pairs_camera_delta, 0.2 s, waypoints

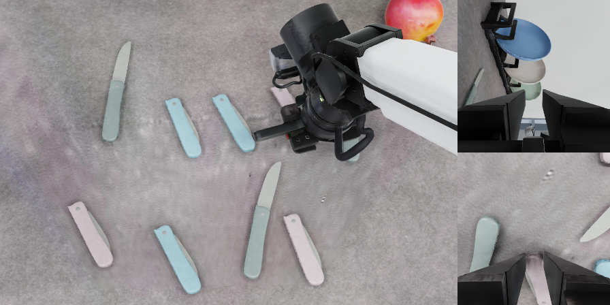R 107 -20 789, -6 25 97, -96 26 -13, 19. L -267 -70 666, 51 -78 37, 0 -43 -90, 18. Camera 723, 2 -41 -91

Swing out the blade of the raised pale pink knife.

R: position x=+0 y=-3 z=-9 rotation rx=+0.0 ry=-1.0 rz=-2.0 grip=-19 | L: position x=+0 y=+0 z=+0 grip=-2
